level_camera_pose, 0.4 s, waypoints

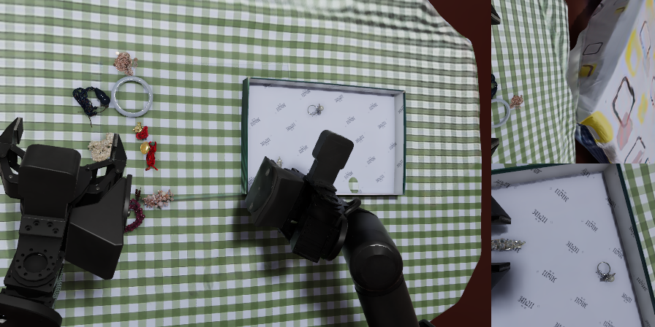R 341 830 11, 12 92 38, 95 0 -31, 39. L -26 637 67, 12 57 82, 99 1 -15, 105. Camera 867, 31 95 3, 95 -31 0
R585707253512592538595500469039 L494659267512557582599501485105

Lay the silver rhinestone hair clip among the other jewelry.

R585713253513592538595500469038
